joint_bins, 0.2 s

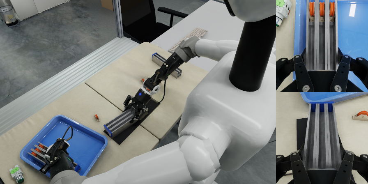R joints -66 -16 116 -71 23 -11 -1, 390 32 40, 13 74 -66, 98 -18 -1, 65. L joints -54 49 -85 -66 9 28 -25, 489 411 38, 44 11 -89, 22 -97 -1, 65. Camera -22 428 881, 43 -50 -75, -76 -65 0

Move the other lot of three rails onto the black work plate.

129 128 128 128 129 129 126 223 128 128 128 128 128 128 128 226
